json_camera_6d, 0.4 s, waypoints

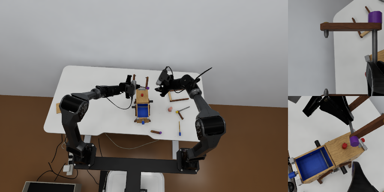R 84 -55 998, -62 7 78, 43 -81 41, 37. L -39 -62 1070, 75 -9 65, -11 96 26, 6. Camera 1200, 2 -46 -89
{"right": {"position": [0.084, -0.055, 0.998], "rotation": [-0.657, -0.587, -0.472, 0.427, -0.807, 0.409], "gripper": 0.037}, "left": {"position": [-0.039, -0.062, 1.070], "rotation": [0.649, 0.266, -0.712, -0.108, 0.959, 0.260], "gripper": 0.006}}

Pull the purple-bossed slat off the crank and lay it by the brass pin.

{"right": {"position": [0.078, -0.056, 0.997], "rotation": [-0.653, -0.576, -0.491, 0.403, -0.814, 0.419], "gripper": 0.038}, "left": {"position": [-0.034, -0.065, 1.066], "rotation": [0.635, 0.279, -0.721, -0.105, 0.955, 0.277], "gripper": 0.000}}
